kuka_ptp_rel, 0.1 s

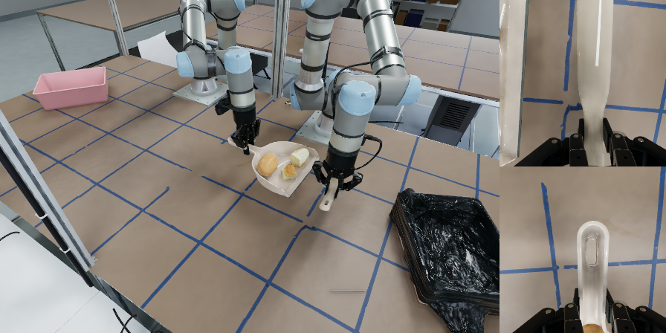R joints 129 -54 72 -113 -85 -227, 476 220 147, 0 13 -99, -100 6 0, 30. L joints -59 -101 -104 -64 90 -156, 529 535 154, 0 0 -100, -10 100 0, 26. Camera 1158 643 763, -64 -40 -65, -53 85 0

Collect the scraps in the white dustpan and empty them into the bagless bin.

R: PTP_REL {A1 -2.24, A2 -0.34, A3 0.21, A4 0.18, A5 -0.35, A6 3.01}
R: GRIP(0.0)
L: GRIP(0.0)
